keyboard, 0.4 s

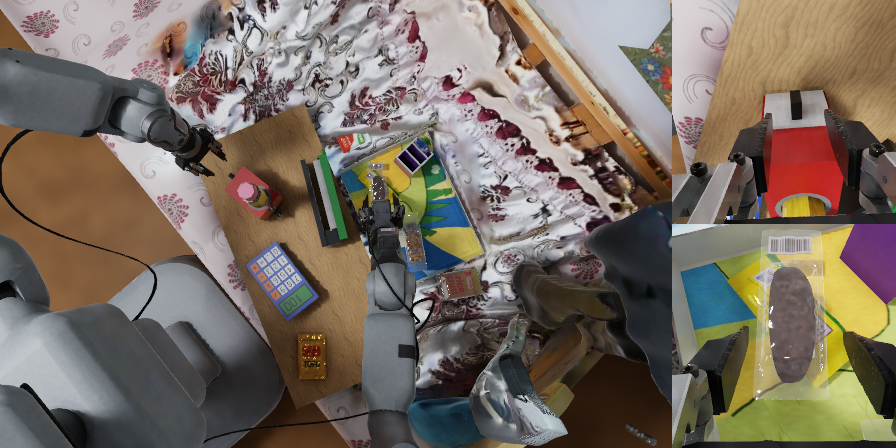R 89 1336 129, 0 75 66, 99 -7 8, 62. L -272 1192 181, 25 95 -19, 63 0 78, 34. Camera 1390, -1 100 5, 100 1 0

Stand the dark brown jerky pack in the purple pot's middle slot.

-
